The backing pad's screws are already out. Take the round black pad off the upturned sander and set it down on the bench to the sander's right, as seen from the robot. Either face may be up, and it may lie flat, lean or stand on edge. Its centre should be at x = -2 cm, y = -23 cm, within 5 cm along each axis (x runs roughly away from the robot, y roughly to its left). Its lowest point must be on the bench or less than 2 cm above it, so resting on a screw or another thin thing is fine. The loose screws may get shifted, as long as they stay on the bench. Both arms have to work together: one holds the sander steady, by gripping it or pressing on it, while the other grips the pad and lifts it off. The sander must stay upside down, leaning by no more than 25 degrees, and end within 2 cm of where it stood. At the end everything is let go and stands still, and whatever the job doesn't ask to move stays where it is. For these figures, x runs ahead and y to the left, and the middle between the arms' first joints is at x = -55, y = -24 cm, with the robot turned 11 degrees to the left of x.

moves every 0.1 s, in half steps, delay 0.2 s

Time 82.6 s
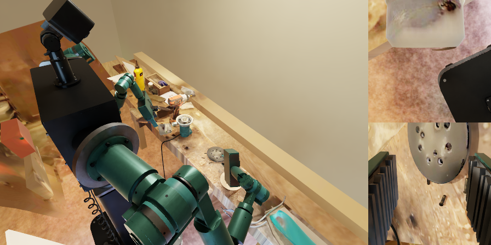C541 R553700407494560580505580440033e533669282 L460685465533594506518499402080e401673468

hold
hold
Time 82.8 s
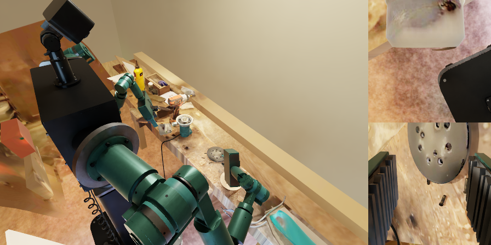C541 R553700407494560580505580440033e533669282 L460685465533594506518499402080e401673468

hold
hold
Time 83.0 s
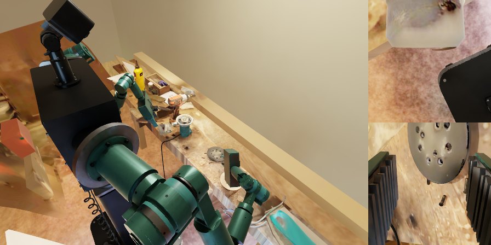C541 R554700407494560580505580440033e533669282 L460685465533594506518499402080e401673468

hold
hold
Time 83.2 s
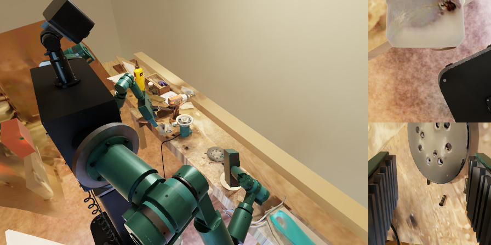C541 R554700407494560580505580440033e533669282 L460685465533594506518499402080e401673468

done
